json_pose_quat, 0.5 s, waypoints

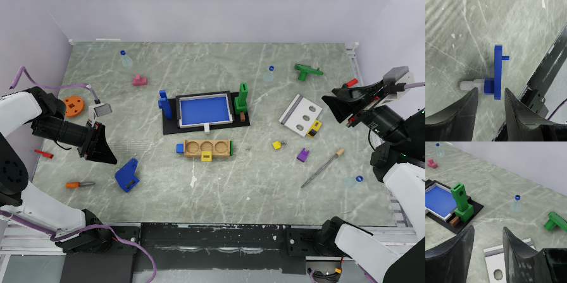R 339 -295 233, 78 63 0, 63 -78 0, 33. L 218 293 78, -2 -74 -67, -49 -58 65, 30. Camera 1 -1 720, 39 1 -92, 1 -100 0
{"right": {"position": [0.339, -0.295, 0.233], "rotation": [0.238, -0.667, -0.236, -0.666], "gripper": 0.033}, "left": {"position": [0.218, 0.293, 0.078], "rotation": [0.394, 0.884, -0.236, 0.093], "gripper": 0.030}}

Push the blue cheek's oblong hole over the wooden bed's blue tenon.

{"left": {"position": [0.219, 0.290, 0.084], "rotation": [0.403, 0.880, -0.230, 0.097], "gripper": 0.029}}
